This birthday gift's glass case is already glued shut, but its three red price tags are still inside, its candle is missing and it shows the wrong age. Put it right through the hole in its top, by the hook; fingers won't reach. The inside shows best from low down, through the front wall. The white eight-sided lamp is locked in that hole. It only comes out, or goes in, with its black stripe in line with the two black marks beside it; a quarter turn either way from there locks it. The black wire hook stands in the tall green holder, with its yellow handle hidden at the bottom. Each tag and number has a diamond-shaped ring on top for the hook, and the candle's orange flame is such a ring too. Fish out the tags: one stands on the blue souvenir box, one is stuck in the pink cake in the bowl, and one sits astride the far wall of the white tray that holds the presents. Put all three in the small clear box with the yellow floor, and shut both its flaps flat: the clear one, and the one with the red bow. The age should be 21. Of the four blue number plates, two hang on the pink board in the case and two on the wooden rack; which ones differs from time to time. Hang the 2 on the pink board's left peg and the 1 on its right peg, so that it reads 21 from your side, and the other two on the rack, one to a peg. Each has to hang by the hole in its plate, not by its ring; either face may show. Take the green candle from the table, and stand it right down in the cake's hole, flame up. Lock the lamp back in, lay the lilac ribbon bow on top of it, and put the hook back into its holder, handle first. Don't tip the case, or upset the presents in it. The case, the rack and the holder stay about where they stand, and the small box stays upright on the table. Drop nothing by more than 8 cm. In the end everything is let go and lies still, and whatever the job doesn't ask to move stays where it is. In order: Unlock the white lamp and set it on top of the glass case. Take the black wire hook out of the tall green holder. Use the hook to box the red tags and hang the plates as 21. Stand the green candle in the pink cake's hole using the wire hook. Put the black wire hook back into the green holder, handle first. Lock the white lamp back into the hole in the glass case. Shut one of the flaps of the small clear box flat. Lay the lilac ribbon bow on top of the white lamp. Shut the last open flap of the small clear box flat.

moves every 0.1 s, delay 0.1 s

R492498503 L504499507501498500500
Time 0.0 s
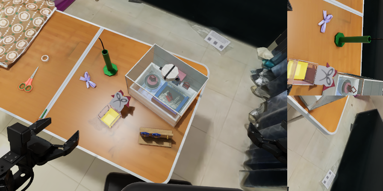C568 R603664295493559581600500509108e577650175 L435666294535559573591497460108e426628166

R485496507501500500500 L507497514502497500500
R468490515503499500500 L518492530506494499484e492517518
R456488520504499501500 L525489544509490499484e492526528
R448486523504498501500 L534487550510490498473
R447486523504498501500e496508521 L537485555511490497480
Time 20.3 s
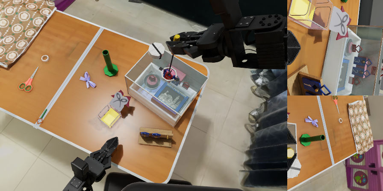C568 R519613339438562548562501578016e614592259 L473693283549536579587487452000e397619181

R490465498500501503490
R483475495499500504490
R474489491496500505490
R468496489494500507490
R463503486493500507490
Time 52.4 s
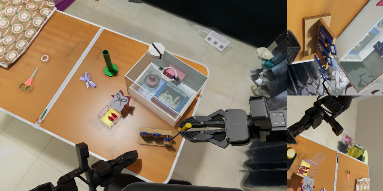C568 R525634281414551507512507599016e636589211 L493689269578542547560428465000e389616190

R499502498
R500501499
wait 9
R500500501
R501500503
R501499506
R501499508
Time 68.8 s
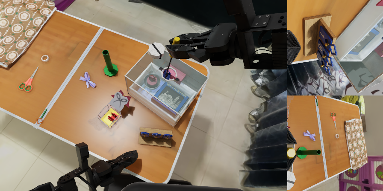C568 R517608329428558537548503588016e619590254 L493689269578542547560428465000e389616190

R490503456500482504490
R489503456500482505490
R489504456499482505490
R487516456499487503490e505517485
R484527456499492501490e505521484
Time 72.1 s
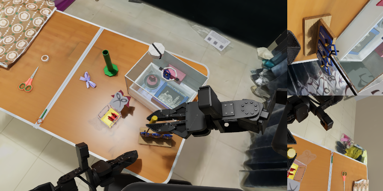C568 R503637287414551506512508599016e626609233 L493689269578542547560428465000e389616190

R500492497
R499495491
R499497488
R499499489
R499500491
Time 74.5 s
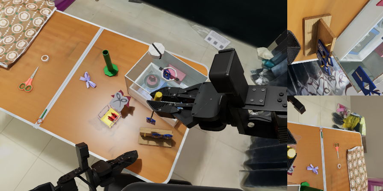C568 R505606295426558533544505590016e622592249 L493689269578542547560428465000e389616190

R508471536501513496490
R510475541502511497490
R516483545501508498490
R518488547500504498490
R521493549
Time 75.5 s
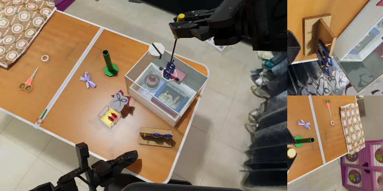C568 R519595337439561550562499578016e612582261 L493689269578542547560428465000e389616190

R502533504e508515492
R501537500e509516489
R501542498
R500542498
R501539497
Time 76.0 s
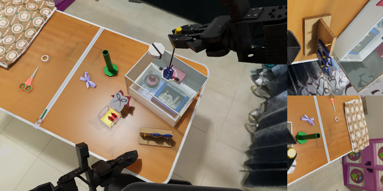C568 R520611340438561550562499578016e615591258 L493689269578542547560428465000e389616190

R503536496
R504529498498500499490
R504524500496500497490
R499516505494500494490
R494510509493500491490
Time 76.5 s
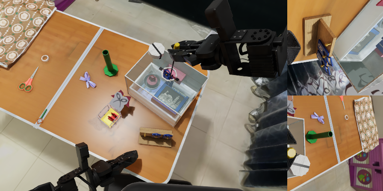C568 R522626340441565547563500578016e615596256 L493689269578542547560428465000e389616190

R488502511494499490490
R486501511494500489490
R489500508496500492490
R492499505498499496490
R499500502e498488502
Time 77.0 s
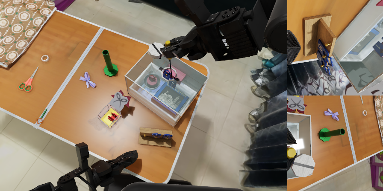C568 R517629344452578540562498578016e602589268 L493689269578542547560428465000e389616190

Re502491499
R503499501
hold
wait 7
R499500500501500499490
hold
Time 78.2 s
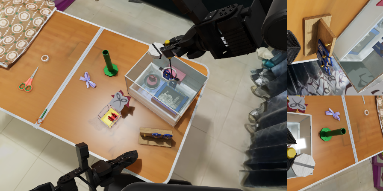C568 R517629345453579540562497578016e602586269 L493689269578542547560428465000e389616190

R495501497503500496490
R492502496505500494490e497490502
R487504492507499491490e495489504
R490506493509500488490
R485508489509499489490
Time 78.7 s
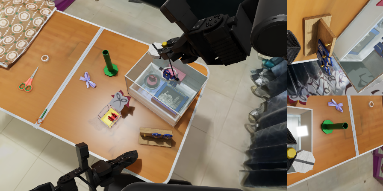C568 R515630344463579548563483576016e600584270 L493689269578542547560428465000e389616190

R485509488509499489490
R490508491506499494490
R496507493504498499490e506499497
R506506498501499504490e517502490
R512506500498499506490
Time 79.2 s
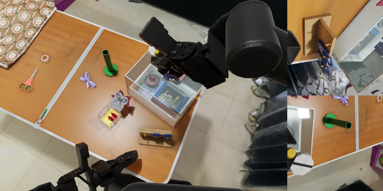C568 R511633340469576557560468574016e598585271 L493689269578542547560428465000e389616190

R511504502498499506490
R507504500498499504490
R508501501495499508490
R511498503492499512490
R516497507491501513490
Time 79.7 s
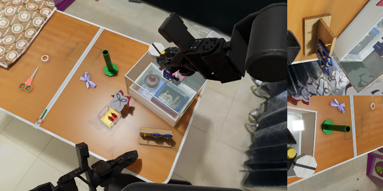C568 R516634341458575551560482578016e606587266 L493689269578542547560428465000e389616190

R514497507491501513490
R509499504495501507490
R504500502
hold
hold
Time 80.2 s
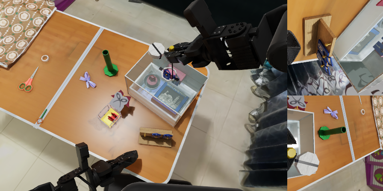C568 R520633343449574544563497578016e611588262 L493689269578542547560428465000e389616190

R494502497500496502490
R489503494501492504490
R494504496500491508490
R499506499498491511490
R511507503497494514490
R517507504497496516490
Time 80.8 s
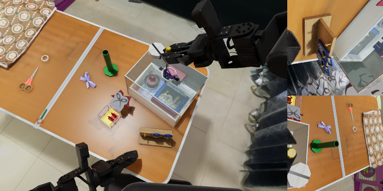C568 R517633342432565535550506586016e614591258 L493689269578542547560428465000e389616190

R521510503498498516490
R519512501499498517490
R519515500499497517490
R519516500499498517490
R516518499501498517490
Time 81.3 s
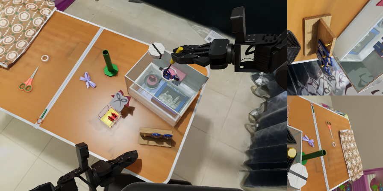C568 R525636343413541528539522590016e620601249 L493689269578542547560428465000e389616190

R513520497502498516490e496532488
R507523494505499513490e495533487
R501522493510499511490
R497521491510500506490
R495518493508501503490
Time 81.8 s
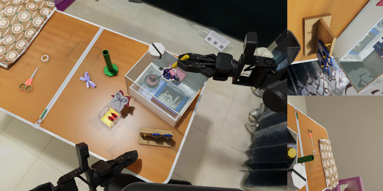C568 R529643342405515528530518594016e619614243 L493689269578542547560428465000e389616190

R496509495505500502490
R498505498
hold
hold
hold
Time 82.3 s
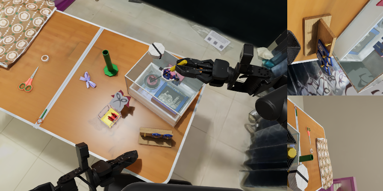C568 R529646340405511529530514594016e618618241 L493689269578542547560428465000e389616190

R499500498502500499490
R499500497504501498490
R499498494507501497490
R498498492510501497490
R501497493509500499490
R503497493507500500490
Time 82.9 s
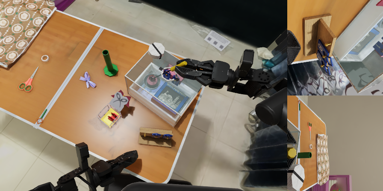C568 R528645338406511532532500595016e619618239 L493689269578542547560428465000e389616190

R508496494506499503490
R511495493506497506490
R514497495506495507490
R514497495507494507490
R511499498507496506490
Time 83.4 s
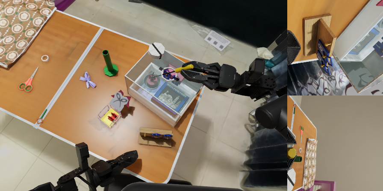C568 R533642334403499526526491596016e617622238 L493689269578542547560428465000e389616190

R508501499505498504490
R504501500502499502490
R502500501
hold
hold
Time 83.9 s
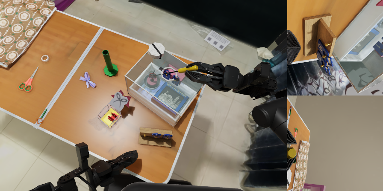C568 R536642334403493522523486596016e614625239 L493689269578542547560428465000e389615190

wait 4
R500497500497502499490 L492499500501501502500
R499494501495503498490 L484497500503501504500
R498490501491505495490 L478495500505501505500
R496486503488507493490 L475495499506501505500
R495481502488507492490 L473495500506500506500
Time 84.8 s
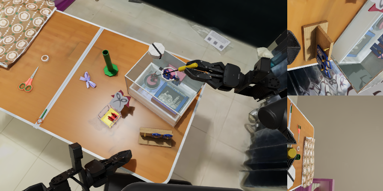C568 R535640336405501530530496595016e619620236 L486687269576544549564434460000e387610190

R493481504487507491490 L473496499505500506500
R490482505487507489490 L474495499505501506500
R488481506489507488490 L473495500506501506500
R485481507491506486490 L473495502506501506500e503482487
R483482508492505485490 L472497503506500507500e504485486
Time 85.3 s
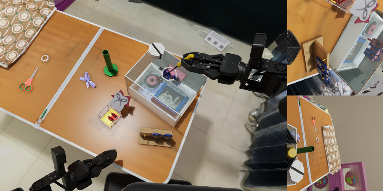C568 R532635339413528540545512588016e626606236 L472684270572546552569446452000e384598187

R479482506494504484490 L472498505507500507514
R477484505495504483490 L473498506507501507506
R479484501498505484490e484490531 L472499509507500508500
R481484498500506485490e483492528 L473499510508500508500
R487478495501505490490 L474500512508501509500
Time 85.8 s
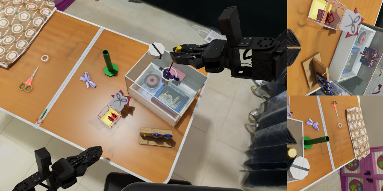C568 R523630341431557545558506581016e621598249 L459683273566548558575463445004e386593183

R492469496502503494490 L475501514509501509500
R499459500502502497490 L477501517509500509505e505506494
R499452501 L477502518509500509506e505508494
R502448504 L478500520510501508506
R501448503e490479512 L478501520510501508505
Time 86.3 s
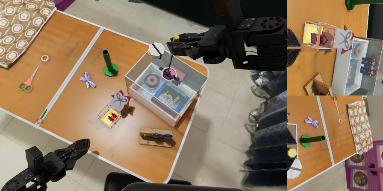C568 R520613339437562548562502579016e616590257 L447683280560548564578484439006e388594181

R497453502e489480512 L481501518508500508500
R492459500501501502490 L483500516507500507500
R484474496498501503490 L490499509504500504500
R476485493496500504490 L496500503
R467497490495500505490
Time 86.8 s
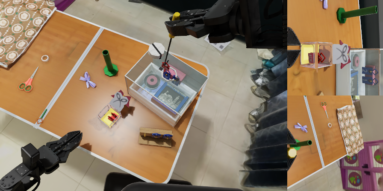C568 R515595337436561547562506578016e611581262 L439683287555547569578500438009e388597181

R463503489494501507490
R460508487493500507490
R460511486494500506490
R459516485495499505490
R458522483495499504490
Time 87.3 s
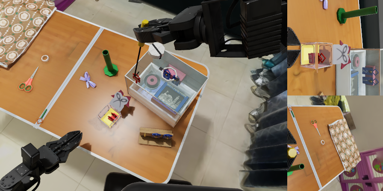C568 R495596331429557542562522576016e604584268 L439683287555547569578500438009e388597181

R457530481497499502490
R456535480
R456539479
R457540479
R463540480e476533505
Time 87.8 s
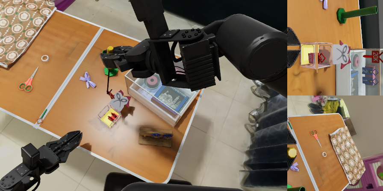C568 R474610323427556540561526575016e594595272 L439683287555547569578500438009e388597181

R469538482e479532502
R479534485
R487531488
R493523492
R496516493
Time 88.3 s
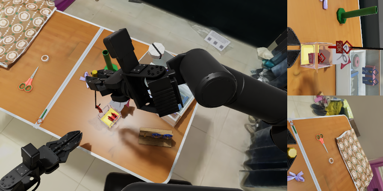C568 R462627316427556540561526575016e586607273 L439683287555547569578500438009e388597181

R498507496
R500503498
hold
hold
hold
hold
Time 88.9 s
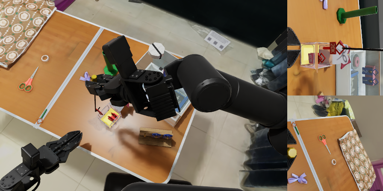C568 R462629315427556539560526575016e586610272 L439683287555547569578500438009e387596182

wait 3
R500502499 L493499505496499502500
R499503498 L486497509492498505500
R499506497 L480493513488498508508
R499509497499501500490 L476492515485497510508
R500514496 L475490518486497511510
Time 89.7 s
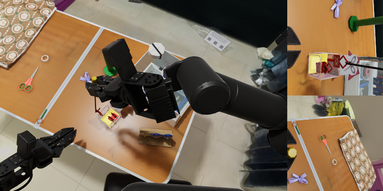C568 R462631314427556539560526575016e586611272 L432683290547562563581497442012e385591185

R500516496 L475490519486497510506
R499518496 L474493519486497510507
R499519497 L473494521486497511505
R499518498 L471497523486497511507
R499517499 L470498525486497510505
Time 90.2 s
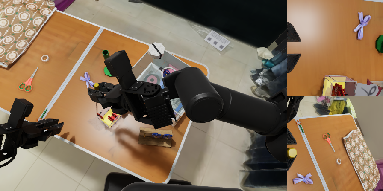C568 R461639313427556539561526575016e586615269 L418681297530585543586495449023e378586201

R499514501 L470503524486496510506
R500512502 L470506524487496510500
R500507502 L471509522487496509505
R500505501 L471511521487496508500
R500506502 L472513521488496508500
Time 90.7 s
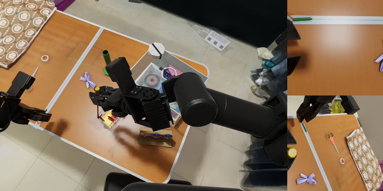C568 R461645313427556539561526575016e586618268 L402685306512598519590497457030e375587229

R500509501 L473513520488496508500
R504508505 L478512514489497507500
R508505509 L482510511491497506500
R511504513 L490506505495498503500
R511504515 L497503502
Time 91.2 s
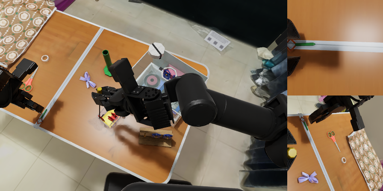C568 R462648314427557538560527575016e588619267 L390690314500600501592500462031e379588250

R511505515 L499502499
R511506514
R510507512
R509508511
R501507502
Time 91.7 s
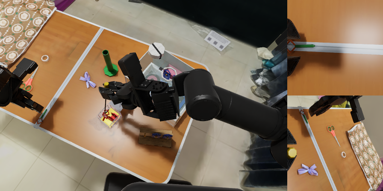C568 R467651320427556539560527575016e590618266 L390691314500600500593500462031e380588251

R494506494
R490505489
R489504488
R493502493
R497500496
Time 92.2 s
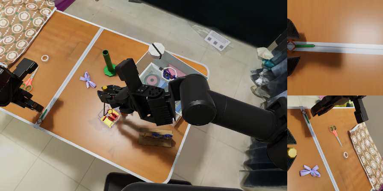C568 R464654317428557539561526575016e589620266 L390691314500600500593500462031e380588252

hold
hold
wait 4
R500490500 L499511499500499500500
R500480500 L497523499500497500500
R499464502 L495531497499498500493
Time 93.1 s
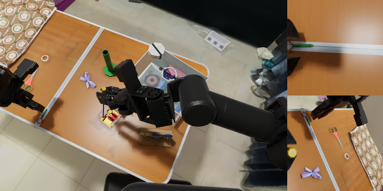C568 R464652316428557539561527574016e589619266 L390694314500600501593500463031e380588252

R499453502 L495533497499500500493
R499447503 L497526497499500501494
R500447503e495481511 L498519497
R504446501504499499490e495477511 L499510499
R507443500504499498490 L499506498
